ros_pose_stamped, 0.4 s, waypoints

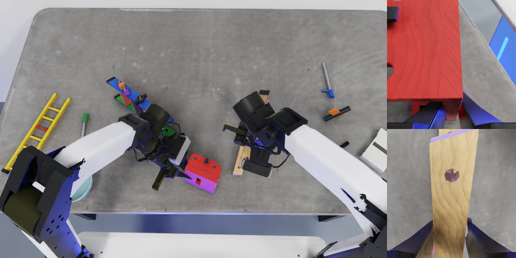R 312 -134 115, 29 -1 -96, 29 95 8, 26. L 227 34 64, -30 -64 -71, -92 40 2, 10. Camera 13 15 839, 41 1 -91, 2 -100 0
right_pose: {position: {x: 0.3124, y: -0.1339, z: 0.1153}, orientation: {x: 0.149, y: 0.978, z: 0.019, w: 0.146}}
right_gripper: {position: 0.0257}
left_pose: {position: {x: 0.2267, y: 0.0341, z: 0.0637}, orientation: {x: 0.511, y: -0.771, z: 0.200, w: 0.324}}
left_gripper: {position: 0.0098}

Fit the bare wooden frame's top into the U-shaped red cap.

right_pose: {position: {x: 0.3127, y: -0.1277, z: 0.1143}, orientation: {x: 0.147, y: 0.979, z: 0.017, w: 0.144}}
right_gripper: {position: 0.0000}
left_pose: {position: {x: 0.2200, y: 0.0173, z: 0.0615}, orientation: {x: 0.652, y: -0.652, z: 0.271, w: 0.275}}
left_gripper: {position: 0.0000}
